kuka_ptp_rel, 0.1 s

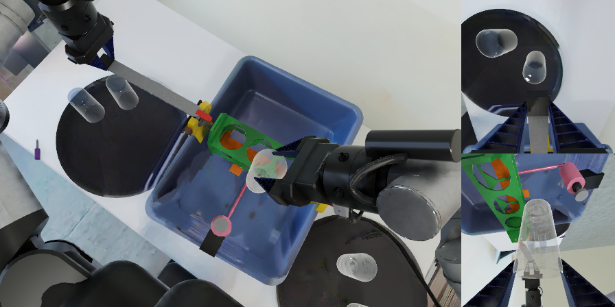R joints -104 -57 60 -93 -126 72 64, 347 47 345, -9 57 -82, -100 -2 9, 60. L joints -94 92 -89 -57 112 90 7, 376 519 218, -1 0 -100, 100 7 -1, 30. Camera 190 22 935, 23 16 -96, 57 -82 0

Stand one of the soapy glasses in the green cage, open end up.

R: PTP_REL {A1 -3.69, A2 4.81, A3 4.76, A4 3.71, A5 1.05, A6 -3.20, A7 2.38}
R: GRIP(18.6)
L: GRIP(0.0)
